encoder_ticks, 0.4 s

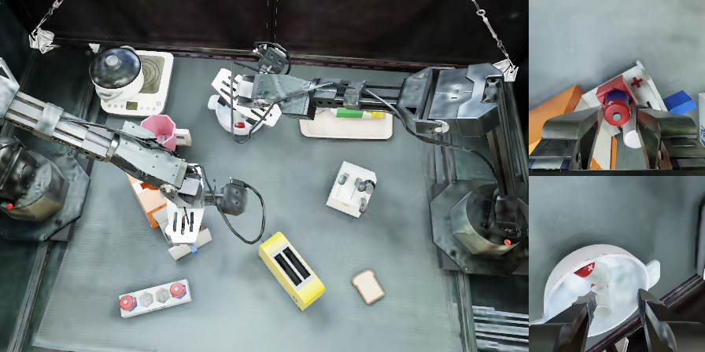R joints -17 32 -10 -24 46 112, 223 67 74, 40 29 -87, 33 84 43, 37. L joints -7 8 26 0 56 -13, -41 134 59, 0 0 -100, -100 -9 0, 26. Camera -305 -25 877, 41 1 -91, 7 -100 2
1851,2413,1929,1771,2570,3326,37,1964,2140,2345,2046,2685,1898,26

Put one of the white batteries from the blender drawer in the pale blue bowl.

1851,2413,1929,1771,2570,3326,38,1964,2150,2356,2049,2664,1906,0
